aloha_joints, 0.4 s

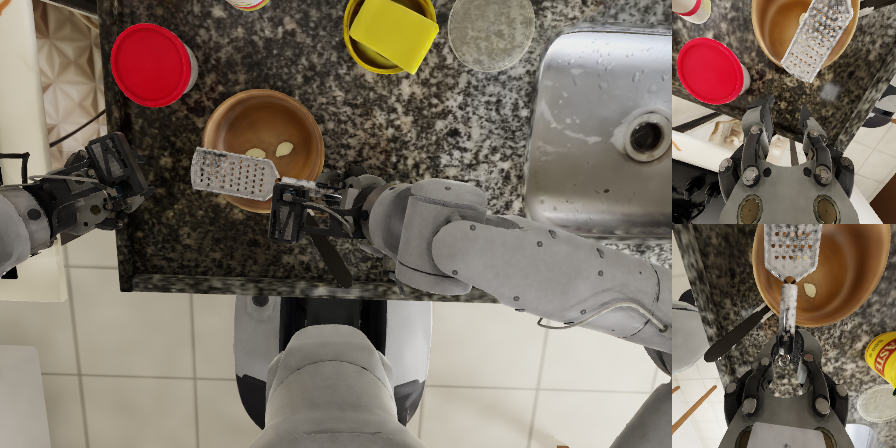R joints -1 -57 -1 -106 -7 -10 61, 350 29 108, -1 47 -88, 99 -9 -6, 20. L joints -18 -6 19 -113 10 -38 -47, 369 284 146, 19 -45 -87, -92 -40 1, 32. Camera 472 24 767, -25 -1 -97, 4 -100 0
[-0.308, -0.108, 0.330, -1.973, 0.180, -0.659, -0.816, 0.27, -0.019, -1.001, -0.020, -1.845, -0.127, -0.180, 1.065, 0.16]

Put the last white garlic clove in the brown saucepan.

[-0.311, -0.089, 0.326, -1.966, 0.190, -0.675, -0.808, 0.27, -0.051, -1.084, 0.005, -1.711, -0.139, -0.178, 1.066, 0.00]
